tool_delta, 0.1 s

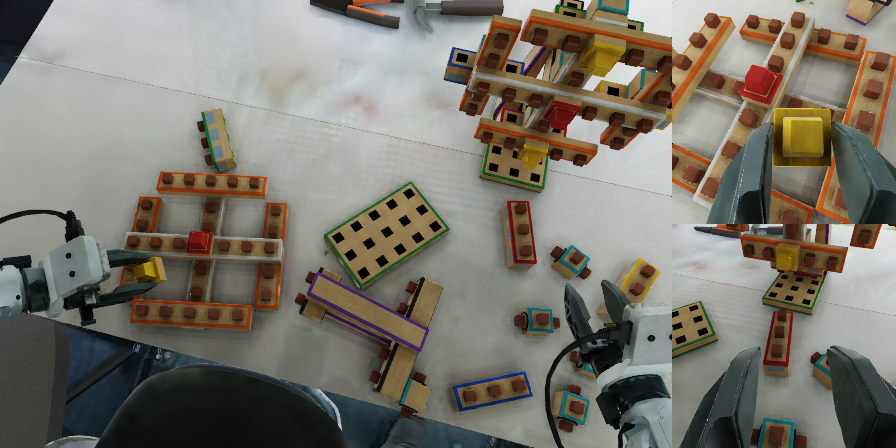R 286 545 142, -7 32 95, 100 1 7, 39. L -238 591 178, 74 58 34, 32 14 -94, 31. Camera 687, 0 92 38, 100 0 0

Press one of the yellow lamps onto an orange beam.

R500500500500500500501 L507522507490505516469
